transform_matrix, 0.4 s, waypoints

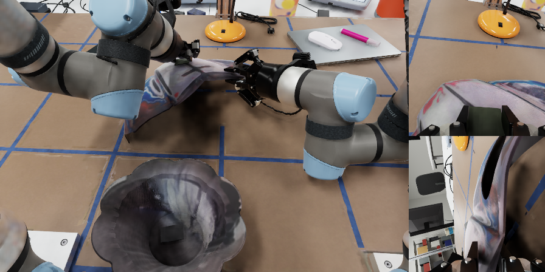R 507 -15 87, 67 66 -34, -33 -15 -93, 22. L 545 108 108, 72 -18 -67, -7 -98 18, 38. Camera -68 11 481, 68 5 -73, 6 -100 -1
right matrix: 0.663 -0.331 0.672 0.507 -0.740 -0.151 0.656 -0.015 -0.116 -0.932 -0.345 0.087; gripper: 0.022
left matrix: 0.694 -0.075 0.716 0.545 0.078 -0.981 -0.178 0.108 0.716 0.179 -0.675 0.108; gripper: 0.038

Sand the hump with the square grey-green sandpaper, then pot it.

right matrix: 0.661 -0.337 0.671 0.507 -0.741 -0.152 0.654 -0.015 -0.118 -0.929 -0.350 0.087; gripper: 0.000
left matrix: 0.649 -0.101 0.754 0.532 0.128 -0.962 -0.239 0.123 0.750 0.252 -0.611 0.104; gripper: 0.000
